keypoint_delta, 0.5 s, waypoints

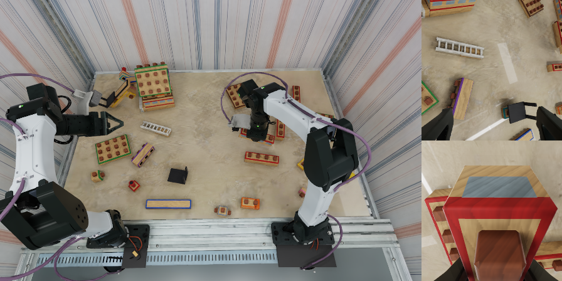R 163 750 444, 9 99 6, 24 -8 97, 31. L -310 611 405, 57 69 45, 82 -51 -26, 69. Camera 845, -1 87 49, 100 1 0

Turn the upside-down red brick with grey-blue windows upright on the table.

R512515496550488507532496447 L498501498505495500499502502
